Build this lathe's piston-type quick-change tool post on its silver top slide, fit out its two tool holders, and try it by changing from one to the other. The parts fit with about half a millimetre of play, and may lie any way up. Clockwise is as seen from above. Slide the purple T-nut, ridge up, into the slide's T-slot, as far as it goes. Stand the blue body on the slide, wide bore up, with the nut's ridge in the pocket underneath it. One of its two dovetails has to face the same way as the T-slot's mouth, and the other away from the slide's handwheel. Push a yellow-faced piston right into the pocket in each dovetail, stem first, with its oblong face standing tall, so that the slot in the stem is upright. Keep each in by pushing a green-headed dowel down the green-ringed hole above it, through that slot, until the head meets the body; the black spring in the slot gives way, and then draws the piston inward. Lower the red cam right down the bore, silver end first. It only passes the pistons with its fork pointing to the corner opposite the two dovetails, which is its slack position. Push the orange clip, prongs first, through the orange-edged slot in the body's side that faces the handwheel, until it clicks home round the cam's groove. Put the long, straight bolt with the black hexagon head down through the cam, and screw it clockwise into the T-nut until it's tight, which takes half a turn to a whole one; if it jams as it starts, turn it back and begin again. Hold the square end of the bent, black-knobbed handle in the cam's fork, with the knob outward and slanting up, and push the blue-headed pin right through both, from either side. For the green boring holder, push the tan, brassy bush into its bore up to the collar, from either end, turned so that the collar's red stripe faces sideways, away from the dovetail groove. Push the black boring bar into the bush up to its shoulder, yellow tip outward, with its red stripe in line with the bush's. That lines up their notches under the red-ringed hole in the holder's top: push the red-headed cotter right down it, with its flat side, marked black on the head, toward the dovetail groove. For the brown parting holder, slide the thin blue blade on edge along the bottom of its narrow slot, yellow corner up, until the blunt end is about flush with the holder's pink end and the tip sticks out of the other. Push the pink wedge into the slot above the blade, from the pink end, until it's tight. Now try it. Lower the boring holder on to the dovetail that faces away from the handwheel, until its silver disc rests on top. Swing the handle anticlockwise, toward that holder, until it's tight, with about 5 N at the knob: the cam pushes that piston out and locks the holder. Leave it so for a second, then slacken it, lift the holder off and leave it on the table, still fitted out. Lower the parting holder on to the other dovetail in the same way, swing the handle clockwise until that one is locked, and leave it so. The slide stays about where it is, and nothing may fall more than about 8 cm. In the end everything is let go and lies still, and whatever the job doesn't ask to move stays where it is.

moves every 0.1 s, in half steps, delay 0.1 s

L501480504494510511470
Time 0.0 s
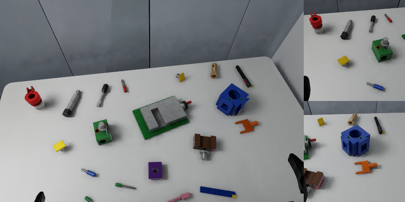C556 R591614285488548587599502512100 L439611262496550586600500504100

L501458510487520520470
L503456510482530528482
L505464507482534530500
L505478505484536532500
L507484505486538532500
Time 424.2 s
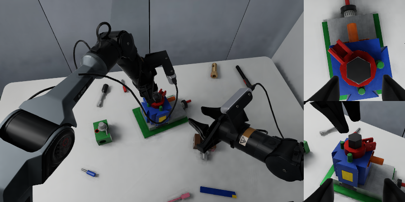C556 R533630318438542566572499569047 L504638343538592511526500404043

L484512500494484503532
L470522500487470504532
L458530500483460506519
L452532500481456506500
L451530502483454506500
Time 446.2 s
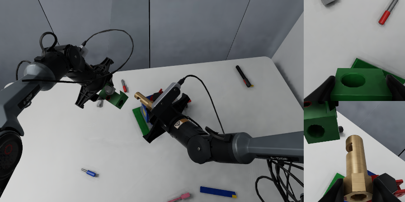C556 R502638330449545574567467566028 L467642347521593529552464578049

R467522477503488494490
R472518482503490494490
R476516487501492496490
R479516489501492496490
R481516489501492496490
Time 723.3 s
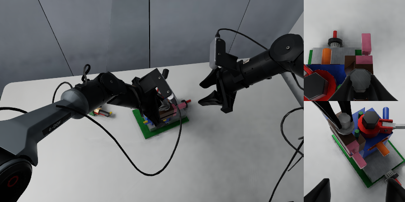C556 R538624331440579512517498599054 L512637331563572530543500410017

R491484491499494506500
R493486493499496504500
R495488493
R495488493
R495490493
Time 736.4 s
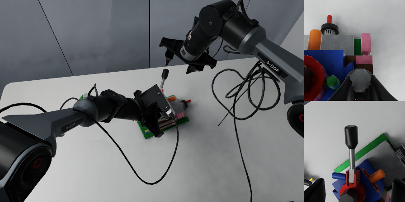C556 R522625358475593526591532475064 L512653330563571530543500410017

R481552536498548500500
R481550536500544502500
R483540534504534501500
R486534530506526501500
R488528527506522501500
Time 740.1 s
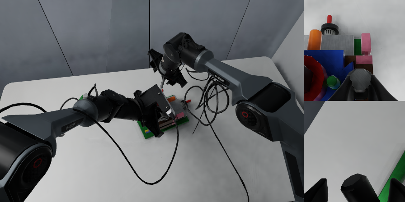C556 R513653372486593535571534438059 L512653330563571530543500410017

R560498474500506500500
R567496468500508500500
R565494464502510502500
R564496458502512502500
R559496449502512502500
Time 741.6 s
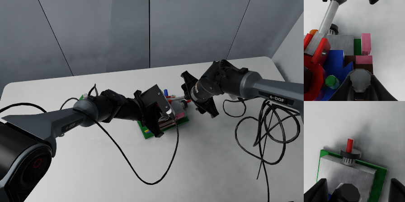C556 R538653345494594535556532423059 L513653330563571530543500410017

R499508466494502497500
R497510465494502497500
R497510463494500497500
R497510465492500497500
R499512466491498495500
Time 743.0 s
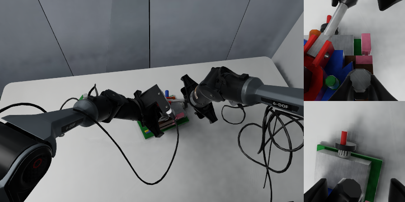C556 R537653341494593536553533422059 L513653330563571530543500410017

R505512480493498495500
R504512484495498495500
R504510488495498495500
R503510490495498495500
R503510490495498495500
R503510490495498495500
R503510490495498495500
R503510490495498495500
R503510490497498496500
R503510490
R503510490
R503510490
R495502505502496498500 L500502500498500502514
R485492520510494501500 L500500500500500500514
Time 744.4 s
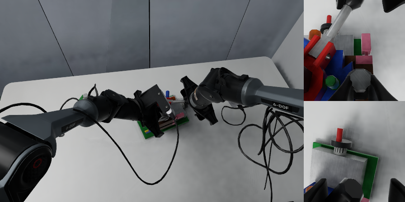C556 R537653340495594534553532421059 L513653330563571530543500410018

R489492523508494501508 L498486498500500500512
R490494527508494501508 L492472499
R493476519508496501500 L482444496
R498452516508500503500 L477414493
R499426504508500503500 L476384495503500496516
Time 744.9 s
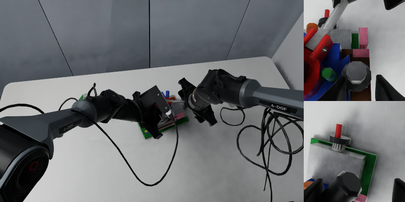C556 R536653339495594534556530423066 L510652328561574529543500410030

R503404496509500505500 L483360494505502493516
R504410501509502505500 L494384499507502491508
R502426512511502508500 L501414504507502491500
R497440522511502508500 L507440507507502493500
R495448526513502508500 L509448507507502493500
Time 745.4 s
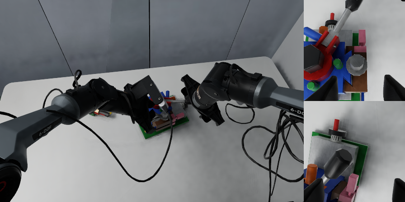C556 R537643333497595532558528423066 L506641326560575528543498410046

R494450527513504510500 L511446510509502491500
R494452527513504510500 L511446510509502491500
R494452529513504510500 L509454507509502493500
R494452527513502510500 L507470505505502495500
R494456529513502510500 L504486503
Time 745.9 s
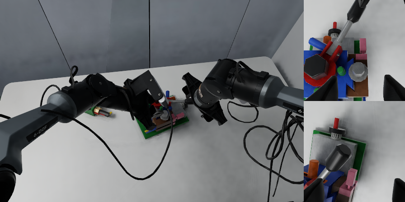C556 R537639331497595532558528423066 L507635327562573529543500410046

R494462531513502508500 L502496500
R493466535513504508500
R493468535513504510500
R495470536513504510500
R495470536513504510500
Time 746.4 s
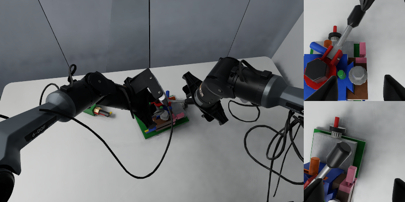C556 R537638331496595532558528423066 L507634328563572529543500410046

R496474530511502508500
R497482524509502505500
R498490518508502503500
R501494510
R501498506
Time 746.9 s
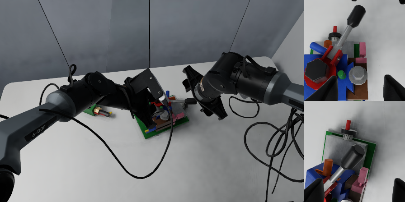C556 R536634334494593536557533424066 L507634328563572529542500409046

hold
hold
hold
hold
L508520515489494494460
L514534528481490491460
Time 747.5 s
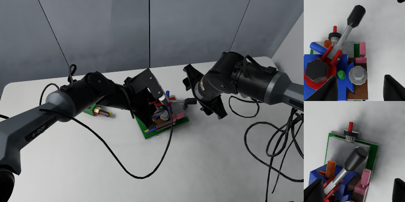C556 R537634335494593537556534424066 L507634328563572529543500410039

L518542535477488489469
L513532522481490491489
L512528518483490492500
L510526515485492494500
L510526517485492494500
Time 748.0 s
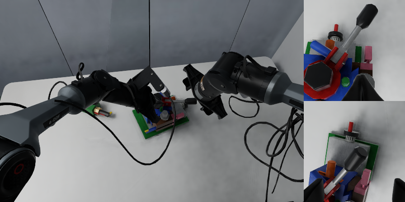C556 R537634335494593537556534424066 L510640333565571526548488413000

L508524515487492494500
L509522511487494494500
L507520511489494494500
L507518511489496494500
L507518511489494494500
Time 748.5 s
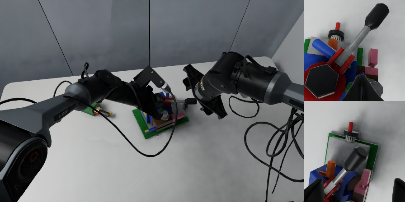C556 R537634335494593537556534424066 L511644335566571524551480416000

L507514507490496497500
L505510505492496497500
L504508501
L502506500
L502506498
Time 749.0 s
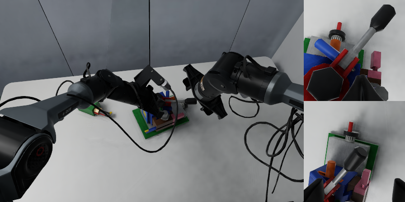C556 R537634335494593537556534424066 L512646337567570523552477418000

L502506498
L500504500
L502502500
hold
hold
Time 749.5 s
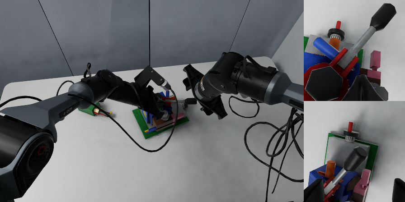C556 R537634335494593537556534424066 L512646336567571522552475419000

hold
L500504500
L498508500
L498512500
L498514500
L496514499
L496514499
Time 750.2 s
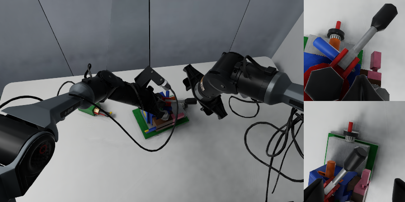C556 R537634335494593537556534424066 L512647337568570522553474419000

L492518497501502504500
L493522495
L491522495499502506500
L491524495499500506500
L490522497499500506500
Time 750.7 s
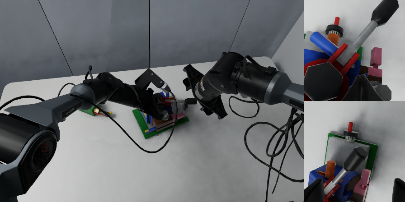C556 R537634335494593537556534424066 L512649336568570521552474419000

L489526494499502508500
L490524497499500508500
L490522497501500506500
L490522497499500506500
L491522495501502508500
L491522495499502506500
L490522497501502506500
L491522495499502506500
L493520495499502506500
L493518495
L493518495
L493516495
L494516497
L494514497
L494514497
L495516495
L495516495
L495516495
L494516497
L495516495
L495516495
L496504499500498502500
L500492502502498498500
L500486502
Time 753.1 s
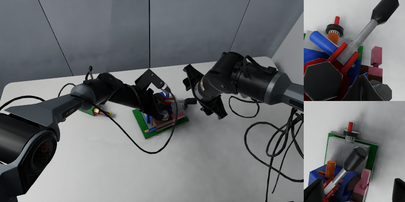C556 R537634335494593537556534424066 L512649336568571521552475418000

L501480504
L502470502
L502460502
L496426499
L490390499503500494500
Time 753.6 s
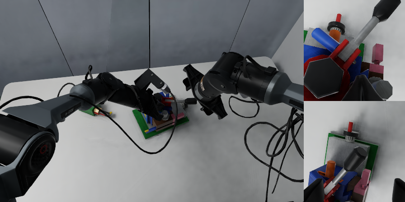C556 R537634335494593537556534424066 L511649335565573521553476419000

L478368495503500492540
L469358492505500491540
L463364489505500491539
L462370485505500491520
L452368480505500493526
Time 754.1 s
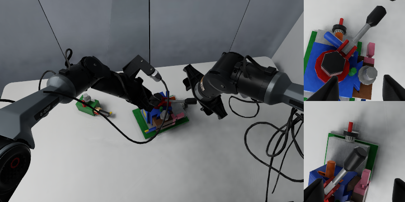C556 R537634335494593537556534424066 L503633334565573521553476419047

L443364476505502493521
L460392481503502492511
L483422488503502492500
L503446492505502493500
L509454495505502493500
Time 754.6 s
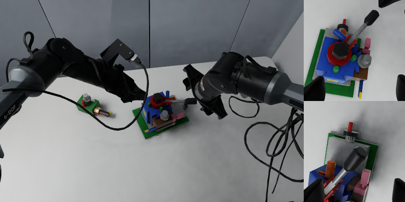C556 R537634335494593537556534424066 L493620332565573521554475419070

L511454495505502493500
L511454495505502493500
L511460495505502493500
L508474497503500494500
L506486499
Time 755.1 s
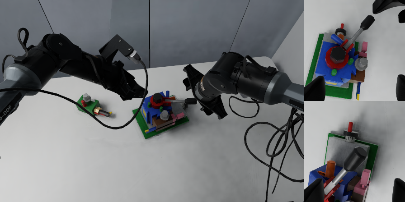C556 R537634335494593537556534424066 L494616331566572522553476418070

L504494501
hold
hold
hold
hold
L507516505489494492460
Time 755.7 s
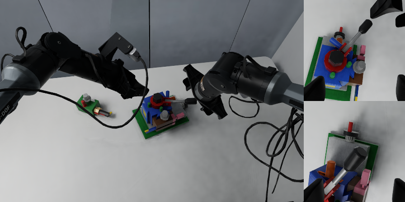C556 R537634335494593537556534424066 L494614331567571522553475419070

L517532510478486483460
L520546513471480478460
L522558515465478475463
L516562518465474477476
L511560522465472477494
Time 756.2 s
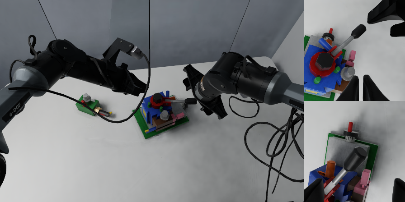C556 R537634335494593537556534424066 L499619332574565518555457428004

L507560523464470479500
L505560523464470479500
L503560523464470479500
L501562522464470481500
L497564522466470481500
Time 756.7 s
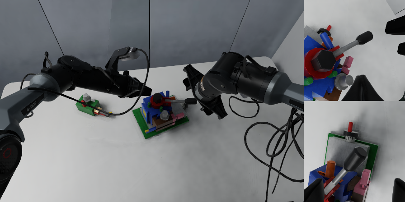C556 R537634335494593537556534424066 L502629335580557518558434452000

L495564522466468483500
L493562521468470486500
L491558519469472488500
L490552515473478490500
L489546511479482493500
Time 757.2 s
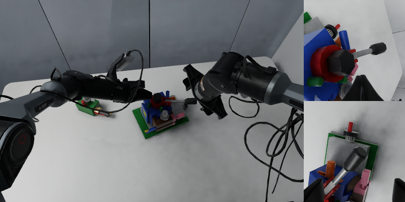C556 R537634335494593537556534424066 L502638339583551522555419479000

L489540507482484496500
L491536505486486498500
L491534505486488498500
L491536505486488498500
L492536503486488498500
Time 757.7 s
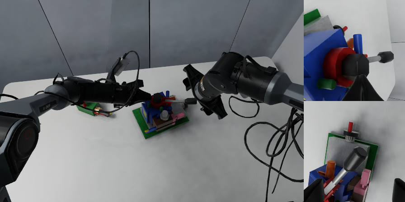C556 R537634335494593537556534424066 L502642341583550525553415492000

L490532501490492499500
L492526499494494501500
L492520499
L492518497
L494518497
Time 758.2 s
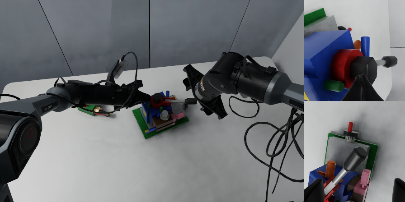C556 R537634335494593537556534424066 L501644341583549527551414498000

L494518497
L494514497
L496510499
L498506500
hold
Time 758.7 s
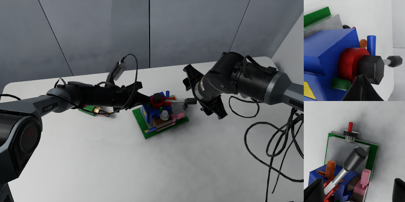C556 R537634335494593537556534424066 L501646341582550527552415500000

hold
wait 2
L500504500
L500508500
L500510500
L500510500
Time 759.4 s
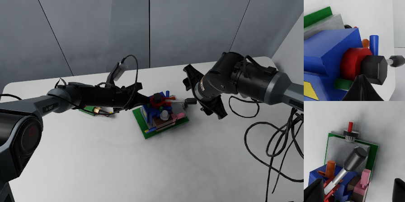C556 R537634335494593537556534424066 L501647341582551526553415499000

L500510500
L500508500
L498510500498500500500
L496516497498502502500
L496518497497502504500
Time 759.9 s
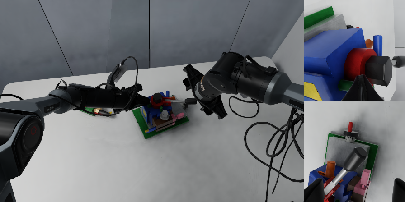C556 R537634335494593537556534424066 L501648341582550527552415499000

L495522495497500506500
L495526493495502505500
L497520492497502506500
L501514492
L503510492
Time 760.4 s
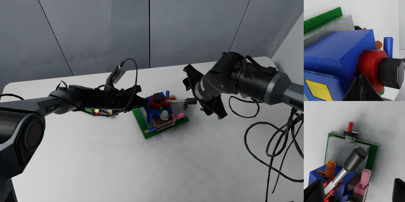C556 R537634335494593537556534424066 L499651341581552527554416501000

L503506492
L503504492
L503504494
L501502494
L503500496
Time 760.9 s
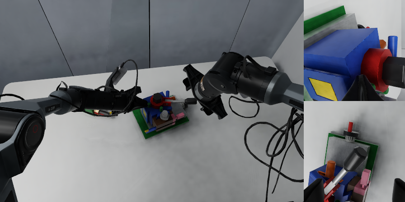C556 R537634335494593537556534424066 L499652341580553527555416502000

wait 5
L506486501501502496500
L508474503503502492500
L510468503503500492500
L510464503503500492500
L506454503503502492500
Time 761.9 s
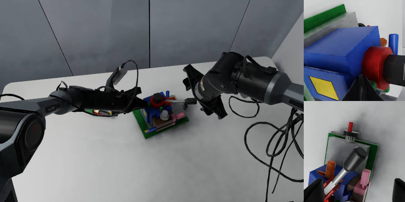C556 R537634335494593537556534424066 L499652341580553526555417501000

L504450501503502492500
L487436494501502494500
L471428490
L440412482500500498540
L416404477500498498540
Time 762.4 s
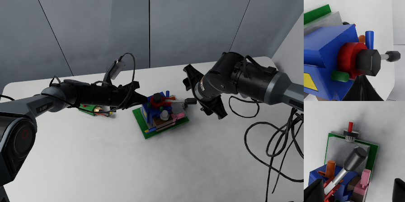C556 R537634335494593537556534424066 L497642339582551525553415499005

L405406471500498498540
L405416469498500498540
L438446478498500498526
L468472486498500500511
L488488496
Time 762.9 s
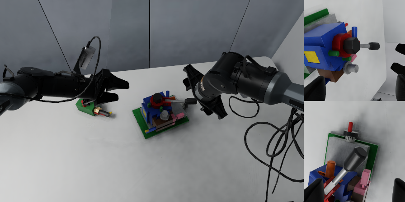C556 R537634335494593537556534424066 L481627335582551526553415499070

L496492497
L498492500
L498490500
L498492500
L498494500
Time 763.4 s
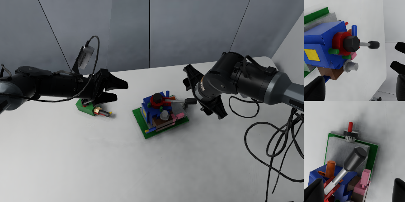C556 R537634335494593537556534424066 L481626335582551526553415499070

L498496502
hold
hold
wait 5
L505518493498498514460
L510536483496498530460
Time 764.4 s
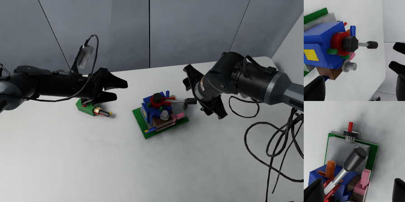C556 R537634335494593537556534424066 L481626335582551526553415499064

L499536476498496542460
L490530468500494548463
L475516473506492547476
L468508480512490548494
L465504491516488545500
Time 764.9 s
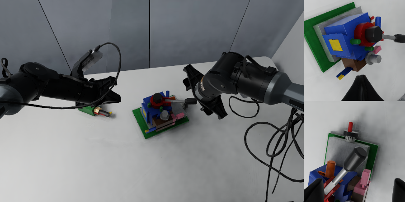C556 R537634335494593537556534424066 L479629329565571528574433499000

L464500499521488543500
L466498512527486540500
L471496520531488538500
L482496530536490533500
L491496537540494530500
